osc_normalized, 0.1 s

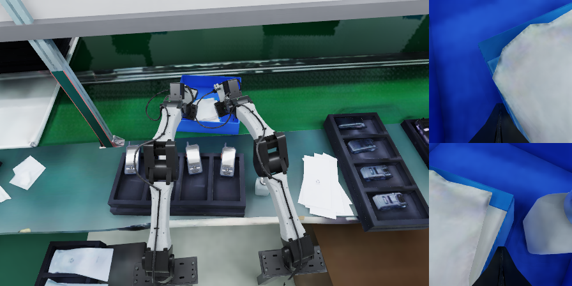R 652 -34 66, 65 26 -72, 39 -92 3, 0. L 648 106 54, 59 -26 -76, -41 -91 -1, 0. Camera -109 39 889, 56 -3 -83, -8 -100 -2

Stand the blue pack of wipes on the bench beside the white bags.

[0.005, -0.040, 0.058, 0.002, -0.026, -0.024, 1.00, -0.014, 0.010, 0.077, -0.006, -0.015, 0.005, 1.00]
